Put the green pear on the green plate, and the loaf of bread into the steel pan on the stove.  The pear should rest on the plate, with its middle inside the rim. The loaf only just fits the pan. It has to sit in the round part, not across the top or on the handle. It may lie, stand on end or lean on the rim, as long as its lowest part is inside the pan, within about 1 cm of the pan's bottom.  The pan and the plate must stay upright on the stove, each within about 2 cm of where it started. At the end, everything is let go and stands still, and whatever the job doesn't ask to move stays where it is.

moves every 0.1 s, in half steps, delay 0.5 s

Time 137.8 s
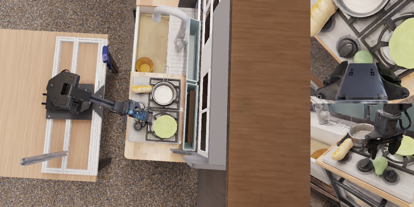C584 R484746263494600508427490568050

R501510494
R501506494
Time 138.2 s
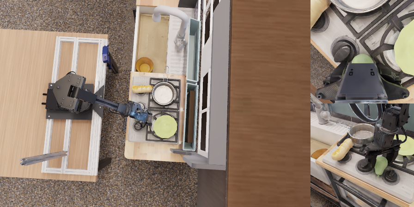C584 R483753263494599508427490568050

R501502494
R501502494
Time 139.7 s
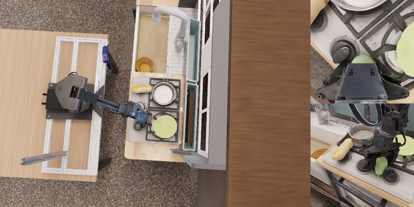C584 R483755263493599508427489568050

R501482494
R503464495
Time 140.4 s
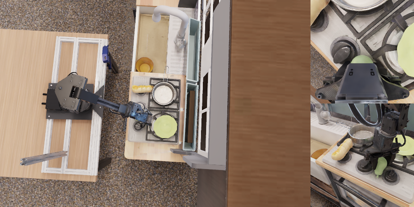C584 R483755263493599509427489568039

R581520455
R550522470
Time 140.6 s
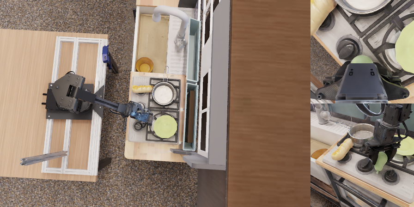C584 R483750264489599511427485567039

R525528481
R506518487
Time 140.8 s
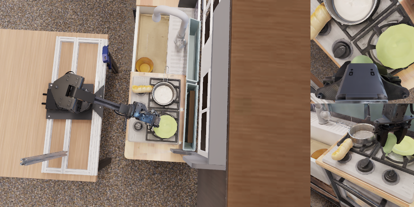C584 R493739260495599510427490567039

R503508488
R503500488
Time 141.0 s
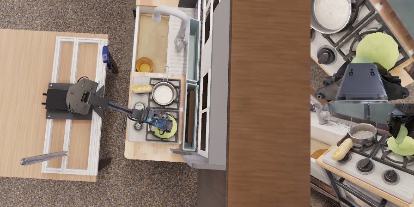C584 R503740256495599510427489568039

R503498488
R501500489
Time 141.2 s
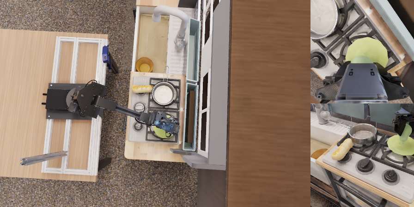C584 R507742254494599510427489568039

R501500489
R502500492
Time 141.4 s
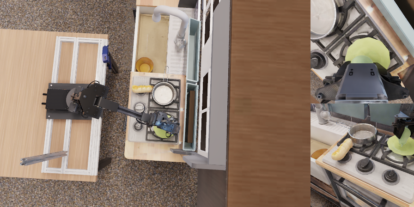C584 R507744254492599511427487568039

R502500492
R502500492
R503498495
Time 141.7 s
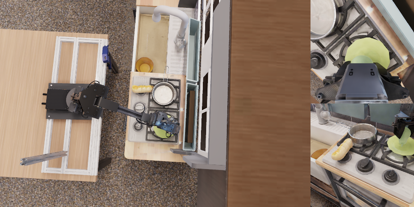C584 R507744254492599511428487568039

R503500493
R503500495
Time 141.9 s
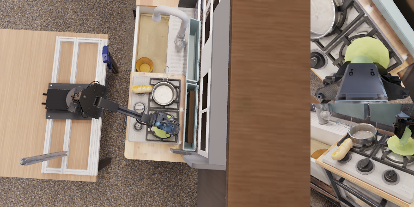C584 R507744254492599511428487568039

R502500492
R502500492
R502502492
R503500495
R501500494
R502500492
R502512492
R503522490
R503528490
R501528489
R500524491
R499516493
R499508493
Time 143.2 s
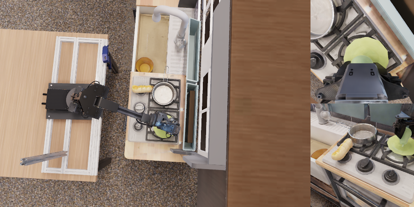C584 R507744254493599510428488568039

R500504496
R498504495
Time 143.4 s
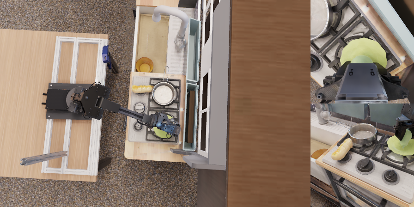C584 R508746253494599510428489568039

R499504493
R500504496
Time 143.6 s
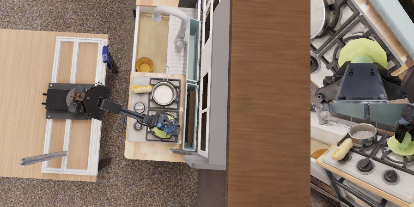C584 R508748253494599510428489569039

R501502494
R501502494
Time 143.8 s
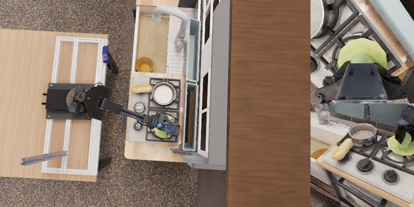C584 R508749253494599510428488569039

R499504493
R499504493
R500502496
R501502494
R501502494
R500504496
R500504496
R501500494
R501502494498500499518
R503502495498500499518
R500502496498500499516
R500502496
R500502496
R500502496
R500502496
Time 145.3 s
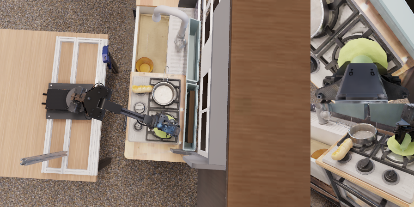C584 R508749253493599510428488569046

R502484492
R502468492
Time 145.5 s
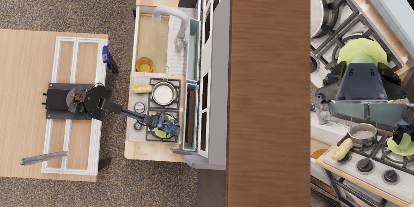C584 R508749253493599510428488569055

R494442508497514496500
R483422525495526496500
R464444561492538494500
R445478587491546496500
R436498611495544497500
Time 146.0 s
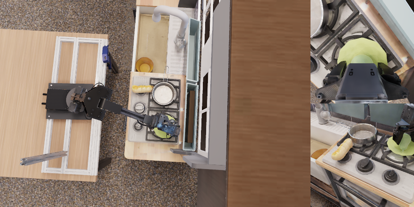C584 R508749253493599510428488569055

R437494609494544495500
R439492600492542494500
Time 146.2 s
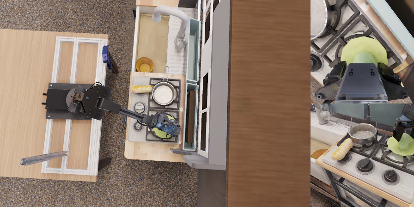C584 R507743253493599510433488573055

R441494600492540494500
R453504584494534495500
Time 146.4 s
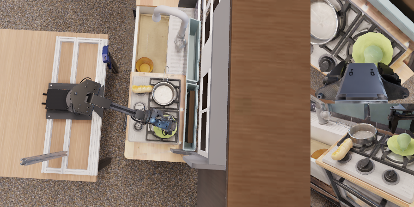C584 R502738259495599509447490584055

R463512569495524496500
R478520536497516496500
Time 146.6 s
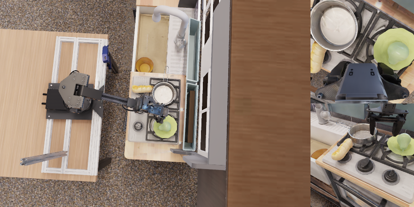C584 R496739269496600507462491592055

R490522515499506497500
R499514502
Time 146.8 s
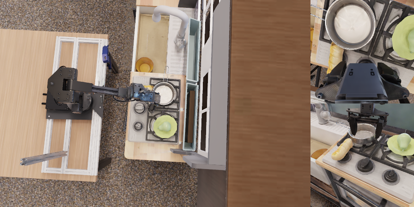C584 R489738279497600505479495598055

R501506498
hold
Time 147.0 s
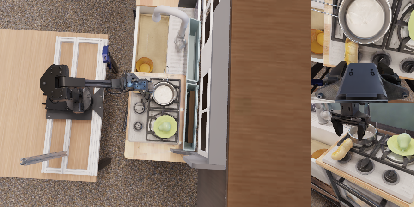C584 R485739287498600503491497600055

hold
R502516501
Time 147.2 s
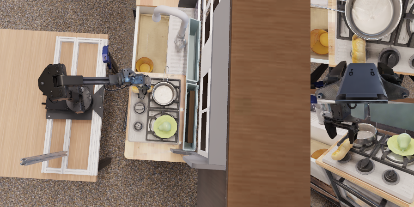C584 R483741291499600502494498600055

R502530501
R498540504
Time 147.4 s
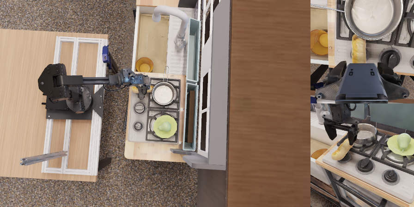C584 R483742291499600502495498600055

R497546505
R497540505
R497534505
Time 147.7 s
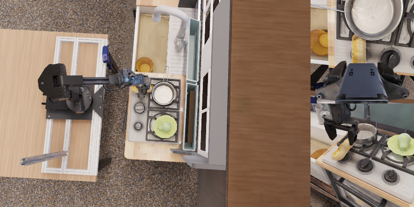C584 R483742291500600503495498600055

R498524504
R498516504
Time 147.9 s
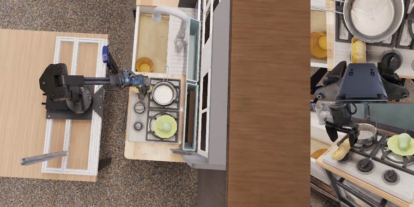C584 R483745291502600502495498600055

R499508502
R497504501
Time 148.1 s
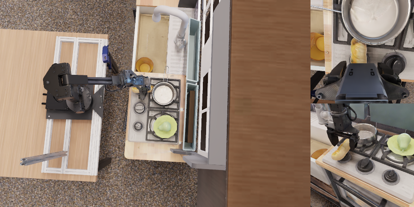C584 R483748291502600502495498600055

hold
hold
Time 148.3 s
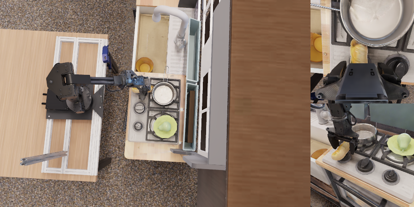C584 R483752291501600502495498600055

hold
R500504504500502500460
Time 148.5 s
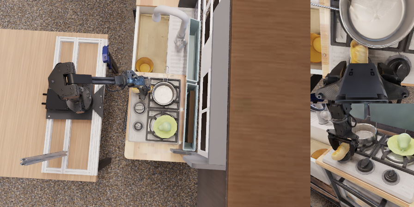C584 R483753291501600502495498600055

R501504507501502498460
R499502506501500498460
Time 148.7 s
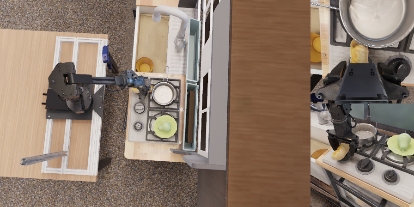C584 R483753291501600502495498600055

R498502504500500500469
R499502502500500500470
R499502502500500500470
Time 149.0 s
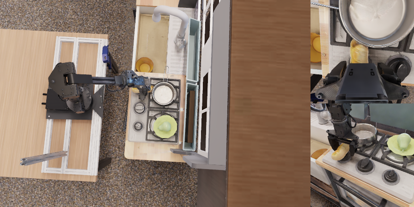C584 R483753291501600502495498600049

hold
hold
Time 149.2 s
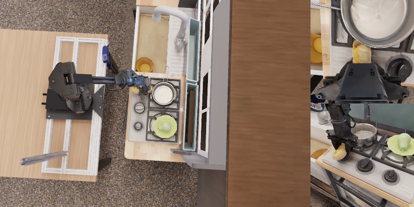C584 R483753292501600502495498600031

R495484502
R489466499499500497490
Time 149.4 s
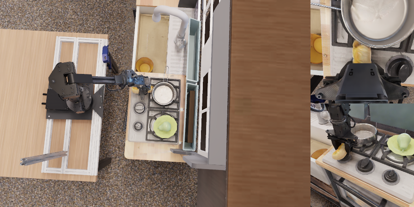C584 R483753292502600502496498600031

R491432500500500482490
R492404503501500470490
R527412495501500461490
R560432486501500461490
R585462479500500462490
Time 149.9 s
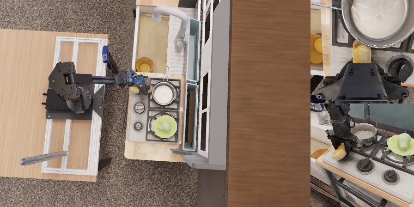C584 R483753292502600502496498600030

R601482475500500462490
R594500470499500469490
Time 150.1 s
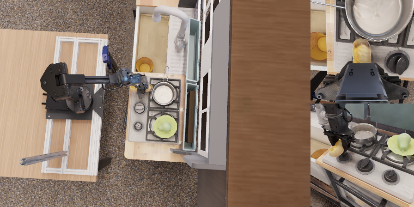C584 R482746293508600502496498600030

R583510471498500472490
R552516480498500481490
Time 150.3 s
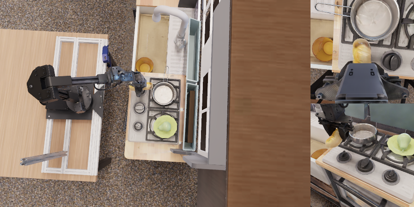C584 R482739292517599502496498600030

R525522490500500491490
R510514494
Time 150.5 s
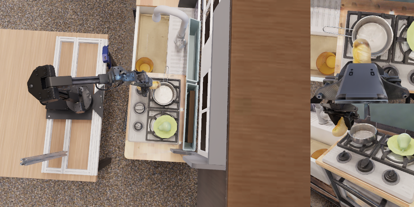C584 R493734292533594504495498600030

R503504495
hold
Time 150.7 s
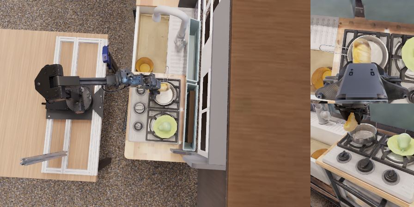C584 R502735289543590503495499600030

hold
R502496496
